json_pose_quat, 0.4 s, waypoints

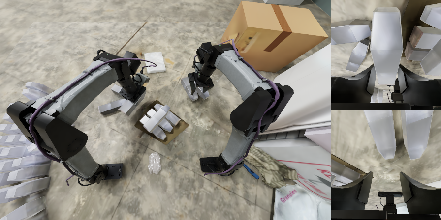R 405 -234 111, 10 0 -100, 11 -99 1, 67. L 351 150 120, 6 -6 -100, -61 -80 1, 49. Camera 96 -5 613, 37 -5 -93, -6 -100 3
{"right": {"position": [0.405, -0.234, 0.111], "rotation": [0.001, 0.997, 0.054, 0.049], "gripper": 0.067}, "left": {"position": [0.351, 0.150, 0.120], "rotation": [0.016, 0.947, -0.319, 0.040], "gripper": 0.049}}

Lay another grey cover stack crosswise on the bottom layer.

{"right": {"position": [0.434, -0.278, 0.093], "rotation": [-0.005, 0.988, 0.148, 0.040], "gripper": 0.072}, "left": {"position": [0.324, 0.102, 0.121], "rotation": [0.019, 0.936, -0.349, 0.040], "gripper": 0.035}}
